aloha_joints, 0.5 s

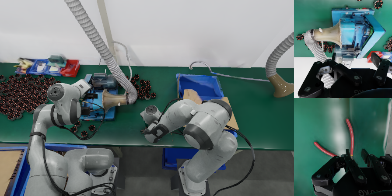R joints 37 6 9 -157 -3 162 -33, 272 -16 46, -1 0 -100, -99 13 1, 35. L joints 2 -64 8 -160 6 125 6, 347 367 404, 48 2 -88, -2 100 1, 88. Camera -159 -2 1224, 52 1 -85, 2 -100 0
[0.042, -1.112, 0.144, -2.801, 0.099, 2.189, 0.106, 1.00, 0.640, 0.099, 0.157, -2.733, -0.052, 2.827, -0.571, 0.41]

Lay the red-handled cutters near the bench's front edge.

[0.049, -1.110, 0.190, -2.828, 0.111, 2.211, 0.162, 1.00, 0.643, 0.150, 0.134, -2.729, -0.103, 2.872, -0.535, 0.41]
